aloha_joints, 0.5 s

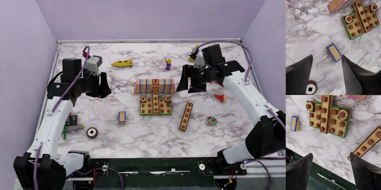R joints 16 85 76 -50 -23 19, 299 -138 182, 33 50 -80, 15 -86 -48, 64. L joints -6 66 63 -43 26 3, 285 206 207, 58 -49 -65, -42 -86 28, 49. Camera -166 52 944, 50 -1 -87, -1 -100 0
[-0.113, 1.145, 1.094, -0.752, 0.446, 0.054, 0.57, 0.283, 1.485, 1.318, -0.881, -0.407, 0.324, 0.75]

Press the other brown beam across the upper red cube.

[-0.138, 1.151, 1.137, -0.827, 0.373, 0.029, 0.58, 0.461, 1.413, 1.286, -1.030, 0.111, 0.682, 0.76]
